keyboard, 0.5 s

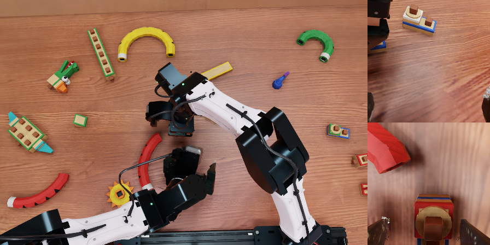R -34 868 303, -22 98 -3, -1 3 100, 61. L 26 822 183, 40 58 71, 92 -22 -34, 91. Camera 908, -1 94 34, 100 1 0

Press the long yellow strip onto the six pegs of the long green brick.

R> d13 r41 w17 k1 e13 j3 L> a1 r3 w1 x3
